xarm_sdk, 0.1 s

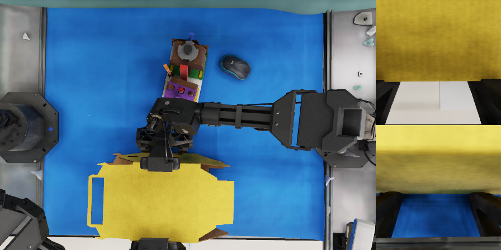R -60 55 15, -51 -1 -86, -1 100 0, 64. L -294 58 99, 26 0 -96, -1 -100 0, 63. Camera 3 -3 722, 2 0 -100, 2 -100 0
right.set_servo_cartesian([-60.4, 55.0, 14.6, -179.7, -30.9, -179.4])
right.set_gripper_position(849)
left.set_servo_cartesian([-294.4, 58.2, 99.3, 180.0, -15.2, -0.4])
left.set_gripper_position(841)

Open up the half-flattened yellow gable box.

right.set_servo_cartesian([-58.6, 57.0, 18.2, -180.3, -30.9, -179.2])
right.set_gripper_position(850)
left.set_servo_cartesian([-284.9, 55.0, 96.1, 180.1, -15.5, 0.1])
left.set_gripper_position(843)
